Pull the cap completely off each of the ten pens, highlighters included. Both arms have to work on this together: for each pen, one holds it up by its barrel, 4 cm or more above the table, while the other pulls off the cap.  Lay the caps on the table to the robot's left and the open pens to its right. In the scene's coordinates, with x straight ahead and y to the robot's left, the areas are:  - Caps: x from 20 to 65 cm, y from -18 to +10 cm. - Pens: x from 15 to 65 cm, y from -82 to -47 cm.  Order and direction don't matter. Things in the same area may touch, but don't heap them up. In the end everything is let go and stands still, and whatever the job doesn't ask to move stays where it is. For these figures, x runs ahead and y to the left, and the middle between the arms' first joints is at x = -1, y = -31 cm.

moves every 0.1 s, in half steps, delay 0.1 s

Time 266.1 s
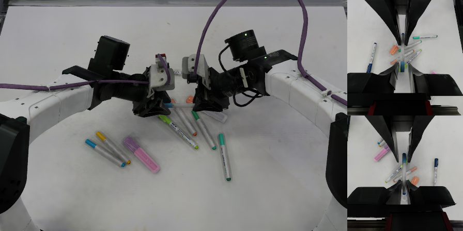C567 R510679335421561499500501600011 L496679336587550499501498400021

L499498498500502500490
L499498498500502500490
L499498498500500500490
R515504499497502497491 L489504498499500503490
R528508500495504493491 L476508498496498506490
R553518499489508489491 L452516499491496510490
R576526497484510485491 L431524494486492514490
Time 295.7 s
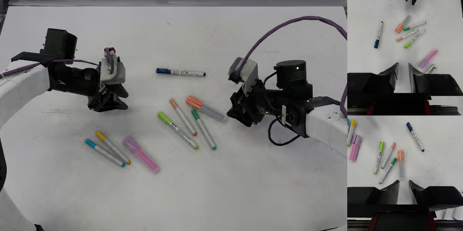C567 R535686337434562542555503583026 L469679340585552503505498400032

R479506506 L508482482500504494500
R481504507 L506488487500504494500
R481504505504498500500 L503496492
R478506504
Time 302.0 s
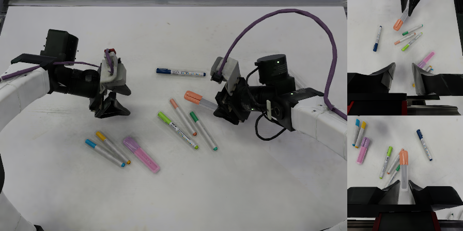C567 R525684336429563533545504589022 L472676337587550501502498400054

R447470497508444503490 L580494495
R441472492508444503490 L577496499
R441468492508448505490 L568498504
R449464496510456505490 L552500506
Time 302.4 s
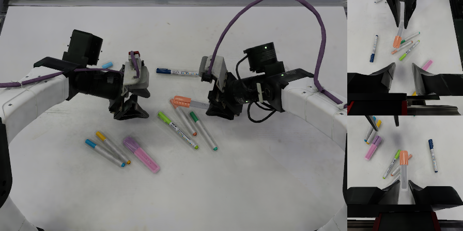C567 R518683336424563515523505597022 L484675335587550497498498400054

R458466497508466505490 L540504510
R467468498508476505490 L534508511
R470468501508482505490 L531512509
R474470504508484505490 L529516508
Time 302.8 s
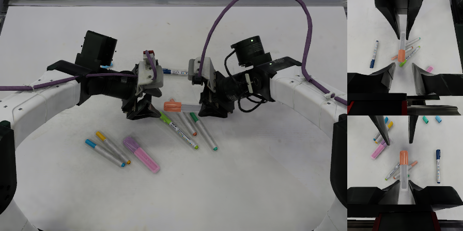C567 R513683334422563503508505600022 L491674335587550499500499400054

R473468508508486505490 L524520508
R479468512508490505490 L515522507
R483468511508492505490 L514526508
R485468510509494507490 L515528507
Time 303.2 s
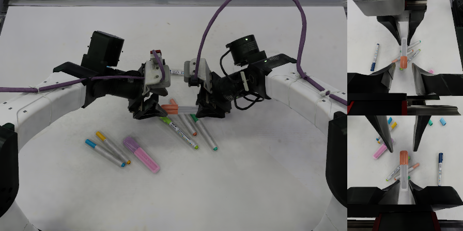C567 R512683334422563499503505600022 L494674335587549500500500400054

R485468512509496507490 L519530506
R485468512509496507490 L517530506
R486468514509496507490 L513528506
R488470513508496505490 L505524509
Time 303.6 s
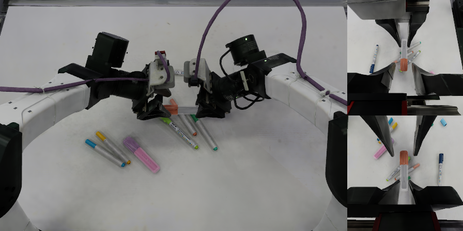C567 R511682334422563499502505600022 L496675335587549500500499400054

R491476510506498504490 L504522509
R494488502 L503522507
R499496498 L503522507
L502520506
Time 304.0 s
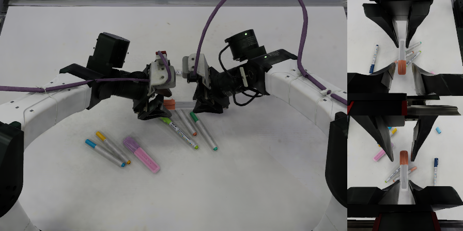C567 R510679335421561499501502600022 L497676335587550500501499400054

L502510506
L503500503
L503496501
L503496501
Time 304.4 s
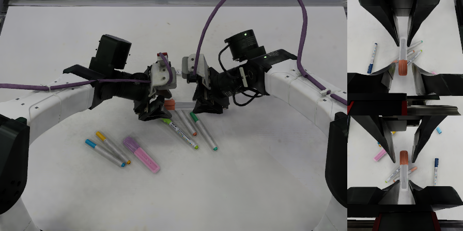C567 R510679335421561499500502600022 L497678336586550500501498400054

L503496501
hold
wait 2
L500498500500502500460
L500496500500502500460
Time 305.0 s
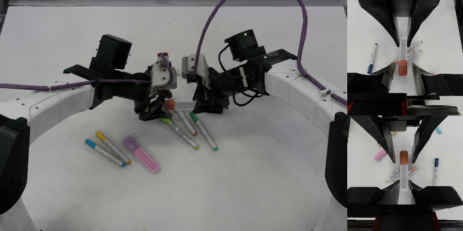C567 R510679335421561499500502600022 L497678336586550500501498400050

L500498500500502500460
L500498500499502498476
L500498500499502498476
L500498500501502497476
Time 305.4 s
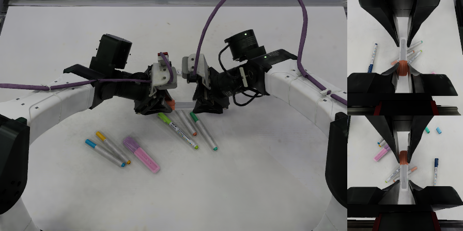C567 R510679335421561499500502600022 L497678336586550500501498400025

R513504499499502498490 L487504501498500501490
R525508499496504495490 L477508500497498503490
R549516499490506491490 L452516499492496507490
R570526497484510487490 L430526497487494511490
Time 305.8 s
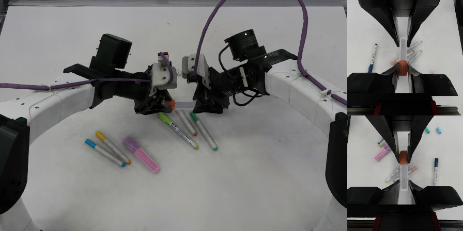C567 R510679335421561499500502600022 L497678336586550500501498400025

R594528499484510485490 L404528496484492515490
R616532501482514481490 L380532501481488518490
R638536503485516478490 L357538506482480520490
R621526497492512484490 L377524502490484512490
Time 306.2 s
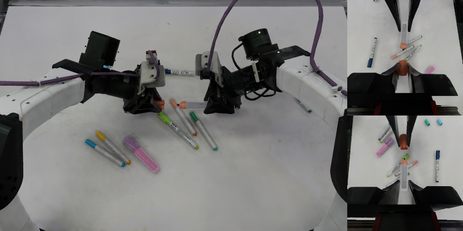C567 R520680336421562499506508599022 L487679337585553499503494400025

R596522487496516491490 L407520503498482505490
R587520482500522494490 L416522511501474502490
R591524480501532497490 L416524521504466499490
R594524494507538497490 L418516538509460496490
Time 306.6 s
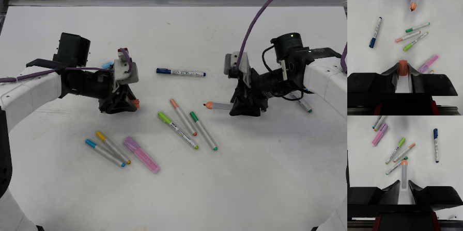C567 R535681334424564505516511598022 L472684340583555506514490401025

R593526503508542499490 L421508551516456496490
R590528506508544499490 L423506557516454498490
R589528509508546499490 L427512556516456498490
R591528508507546497490 L429516555516460498490
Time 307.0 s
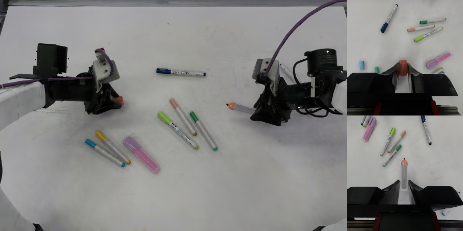C567 R549683332426563523536509593022 L461689346581554524532493406025

R592526510507546497490 L442530544513470499490
R593526509509546496490 L453546533508480499490
R593528509507548497490 L469552518503488501490
R595528507507548497490 L480552503498492501490
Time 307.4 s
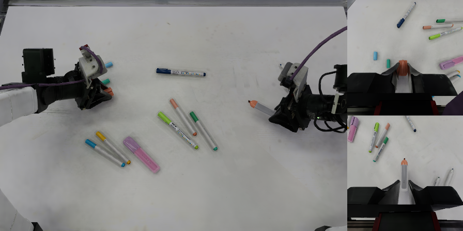C567 R562685332432561541556506583022 L454692353578551537544499410025

R595526509507548497490 L486532497498494501490
R595526507507546495490 L488516496500494500490
R569520508507534495490 L487512494
R560526507504528494490 L488512492498494501490
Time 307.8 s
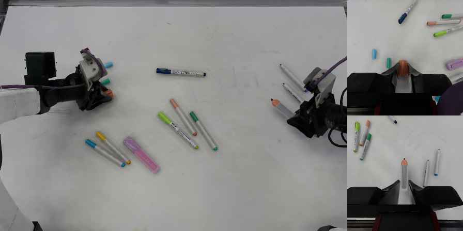C567 R575687331443560557573504569022 L453695354578551538544499410025

R554530507504524494490 L488514490496494501490
R555536503502522495490 L487514488496494501490
R548544501500518496490 L489514489496494501490
R534548500499512496490 L492506495
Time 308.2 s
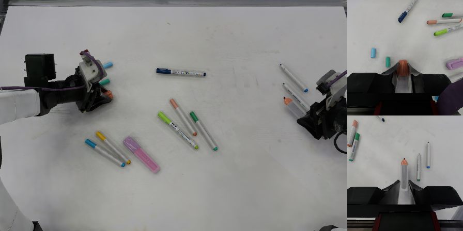C567 R582689332450558564579501561022 L452697353577551538545499411025

R523552500497508497490 L496500501
R518552497495506498490 L499496503
R518548497497504497490 L498496501
R516542498
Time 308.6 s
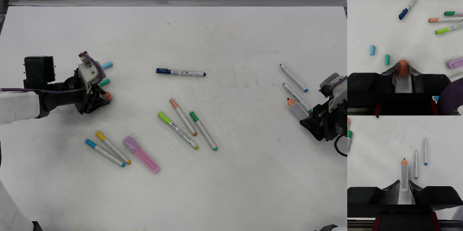C567 R584692332452558566581501559022 L452697353576551539547498412025

R515544494
R510544494
R509542495
R507538495
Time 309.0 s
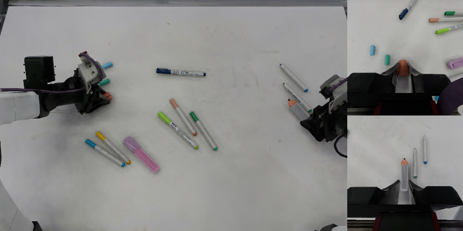C567 R585694332452558566581501558022 L452697353576551539547498412025

R507532495
R506530493
R505530492
R505530492
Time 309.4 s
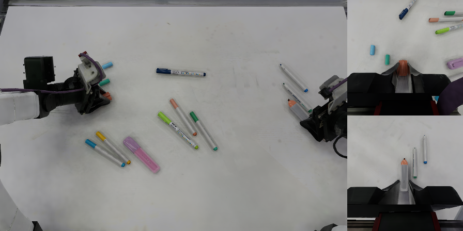C567 R586695333452558566581500558022 L452697353576551539547498412025

R506526493
R507516497
R506506500
R504500500
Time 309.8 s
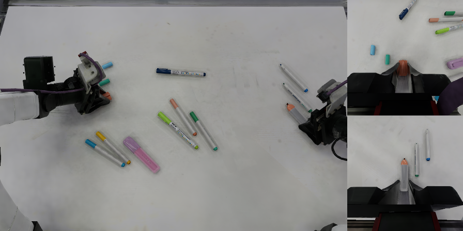C567 R586699332453559565582501558022 L451697353576551540547499412025

hold
hold
hold
R499500498498502501516 L501500502499500498522
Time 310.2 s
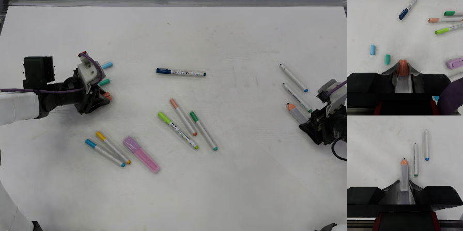C567 R586699332453559566582500558022 L451697353576552540547498412025

R499500498498502501516 L501500502500500500522
R499500498498502501515 L501500502500500500521
hold
hold
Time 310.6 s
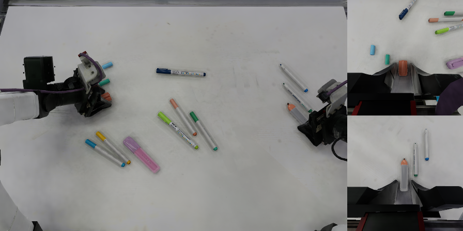C567 R586699332453559566582500558036 L451697353576552539547498412046

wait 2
R499488498 L501498502
R499474498 L501496502
R497448499 L501488502
R498422501 L501480502
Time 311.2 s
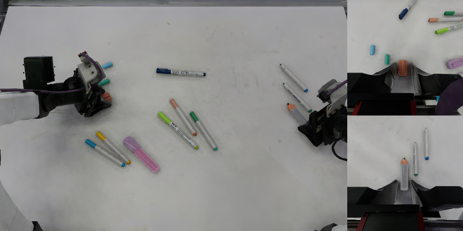C567 R586698331454560565582501557036 L451697352576552539547498412046

R491408505 L501462504
R486406509 L500446506
R460432500 L501428508
R435456493497500503500 L503418507502502499500
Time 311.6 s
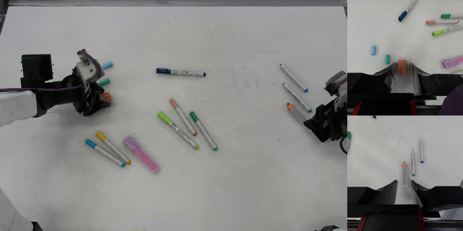C567 R586687331456560567583499556036 L451693352576552539547498412046

R415474490 L514428492500512500500
R410488483497504503500 L526440479499522498500
R416496487499508503500 L543462460497536497500
R421494494503510501500 L558474446496548495500
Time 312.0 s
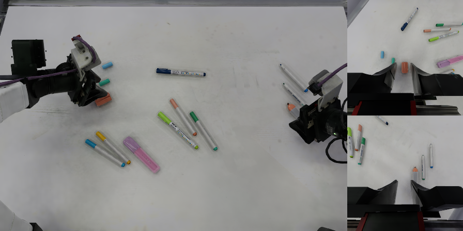C567 R573684327454561564582501557036 L452682353576552538545500411046

R422490502504510500500 L571478439496556495500
R423488506507510502500 L579480433497560493500
R423488506507512502500 L580488429495556491500
R423488506507512502500 L578496423492550490500
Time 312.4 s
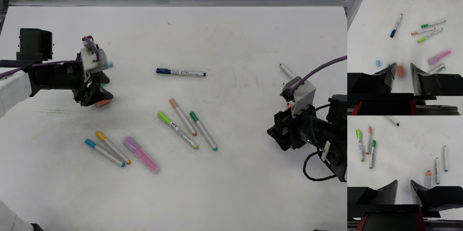C567 R560685324455563563582502557036 L459677348582552522524503403046

R423486506509514501500 L567502429488538492500
R424484508509514501500 L557500442490530491500
R424486508509514501500 L540498463493520492500
R423484510510514503500 L526496479495514491500
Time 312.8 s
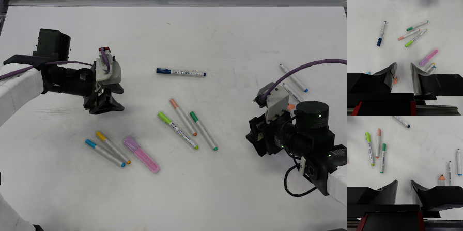C567 R548686321456564563583502556036 L467677340585553507508500400046

R423488510510514503500 L519496488496510491500
R426494509508514503500 L518496491496508491500
R447494514508514503500 L518498491495508491500
R455490517508514503500 L518498491495506491500
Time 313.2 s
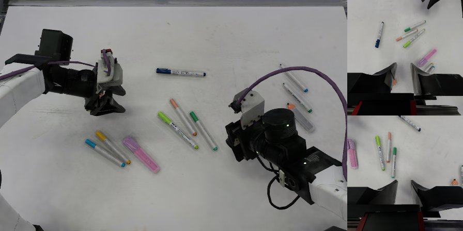C567 R534687318458565564584501555036 L468676338585553505505500400046

R459486522510512505500 L517500494495506491500
R455486522510508505500 L512504493496504495500
R455482522511506506500 L507504495
R461476526513506506500
